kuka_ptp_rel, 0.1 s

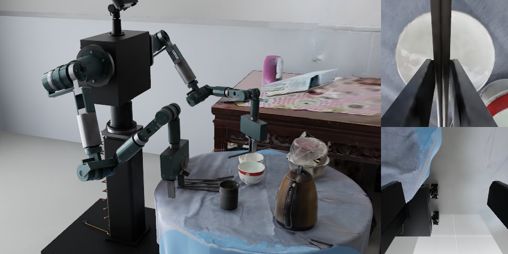R joints -70 73 101 -112 17 133 -5, 435 -421 209, 2 1 -100, 0 -100 -1, 80. L joints -124 -90 129 -73 -20 101 -88, 555 264 100, -1 2 -100, 77 -64 -2, 12. Camera 943 -1677 929, -32 88 -34, 94 34 0

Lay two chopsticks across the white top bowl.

L: PTP_REL {A1 -0.03, A2 -0.16, A3 0.09, A4 0.09, A5 0.05, A6 0.03, A7 -0.14}
L: GRIP(0.0)
